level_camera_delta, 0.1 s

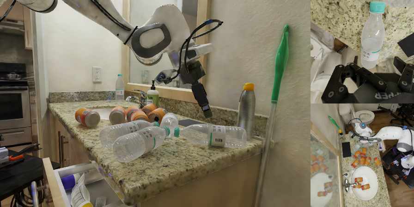R 167 115 582, 41 91 -6, 19 -2 98, 83. Camera 211, 0 15 99, 100 -3 0

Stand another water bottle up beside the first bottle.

R498501495498501502501
